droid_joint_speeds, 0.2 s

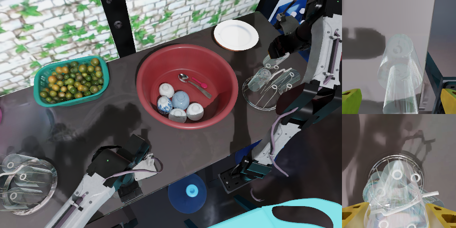R joints -41 114 131 -89 -3 -33, 326 -580 261, 27 -16 -95, -14 -98 13, 55. L joints -54 88 72 -77 -1 36, 150 111 136, 0 6 -100, -100 -1 0, 80. Camera 41 4 808, 37 -17 -91, -41 -91 0

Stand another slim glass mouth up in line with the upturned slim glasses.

[0.10, -0.77, -1.02, 0.64, -0.48, 0.42, 0.54, 0.39, -0.31, -0.14, 0.46, 0.57, -0.11, 0.00]
